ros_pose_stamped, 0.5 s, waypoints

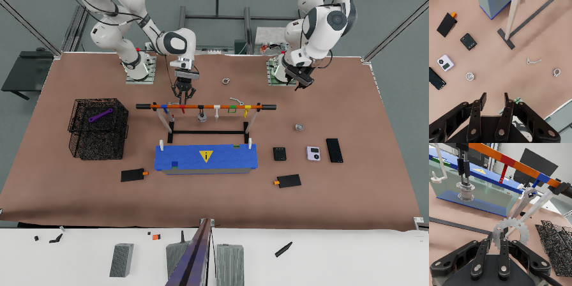R 353 -153 197, 78 -12 -61, 9 -95 31, 24. L 292 436 279, 0 0 -100, -65 -76 0, 48. Camera 868 27 1050, -31 0 -95, -1 100 0
right_pose: {position: {x: 0.3533, y: -0.1534, z: 0.1969}, orientation: {x: 0.891, y: 0.109, z: 0.424, w: 0.121}}
right_gripper: {position: 0.0240}
left_pose: {position: {x: 0.2920, y: 0.4361, z: 0.2789}, orientation: {x: -0.938, y: 0.347, z: -0.002, w: 0.000}}
left_gripper: {position: 0.0484}

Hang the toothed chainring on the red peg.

right_pose: {position: {x: 0.3743, y: -0.0944, z: 0.2410}, orientation: {x: 0.796, y: 0.249, z: 0.527, w: 0.160}}
right_gripper: {position: 0.0004}
left_pose: {position: {x: 0.2919, y: 0.4359, z: 0.2790}, orientation: {x: -0.938, y: 0.348, z: -0.002, w: 0.000}}
left_gripper: {position: 0.0488}
